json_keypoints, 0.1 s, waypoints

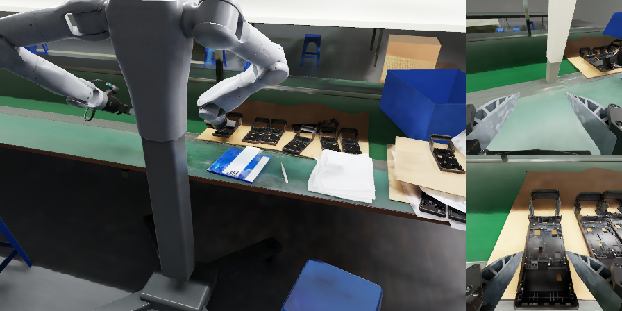R 412 -76 37, 68 -2 -74, -4 -100 -1, 75. L 248 304 146, 78 -21 -59, -26 -97 0, 83. Camera -923 -519 723, 83 25 -50, 29 -96 0
{"right": {"points": [330.5, -73.5, 125.6, 413.5, -28.9, 37.5, 409.5, -123.9, 36.9]}, "left": {"points": [154.6, 329.3, 216.0, 235.0, 254.6, 145.5, 261.8, 353.6, 145.6]}}

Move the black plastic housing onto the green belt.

{"right": {"points": [334.8, -64.6, 131.8, 417.5, -24.4, 42.8, 413.6, -113.5, 43.6]}}
